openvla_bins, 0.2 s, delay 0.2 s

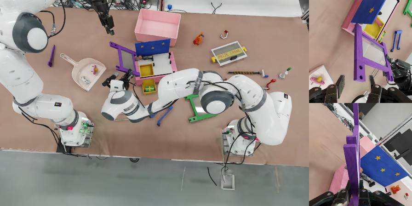R -154 -193 1015, 20 -74 65, 70 -35 -62, 13. L -257 -409 958, 18 76 62, 61 41 -68, 44. Camera 1090, 1 -32 -95

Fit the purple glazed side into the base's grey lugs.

128 128 129 128 128 128 1 128 128 128 128 128 128 136
